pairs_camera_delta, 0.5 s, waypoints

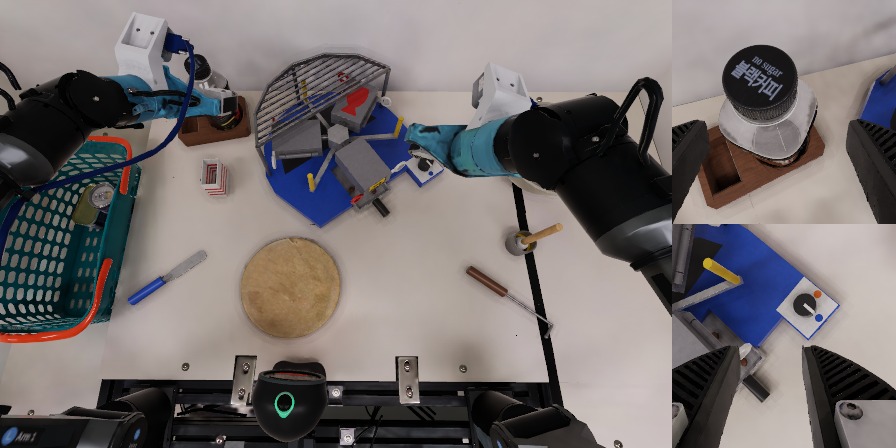R 159 -107 494, -11 -16 98, 95 26 15, 40. L -238 -234 550, 19 -45 87, 96 26 -7, 90. Camera 588, 0 -30 -95

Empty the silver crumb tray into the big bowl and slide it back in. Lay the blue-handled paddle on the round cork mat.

R: position x=-15 y=+11 z=-14 rotation rx=+9.9 ry=+1.8 rz=-11.9 grip=+1 | L: position x=-19 y=+44 z=-40 rotation rx=-4.8 ry=-1.8 rz=+4.2 grip=+1
